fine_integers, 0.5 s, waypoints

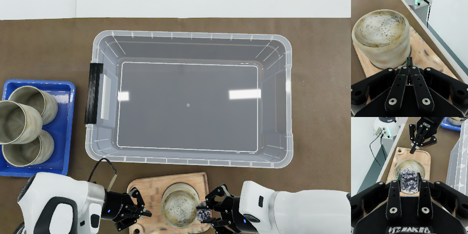R 292 -72 206, -19 67 -71, 96 27 0, 32. L 260 89 90, -33 -71 -62, -90 44 -3, 0. Camera 467 -14 861, 11 2 -99, 0 -100 -2
29167,-7235,20637,-14791,-19604,-6071,3175,26000,8871,8961,12117,-19725,6248,0

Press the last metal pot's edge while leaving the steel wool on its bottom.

27622,-1848,17539,-14938,-19426,-6195,2,25593,8501,13263,12277,-19808,5720,0
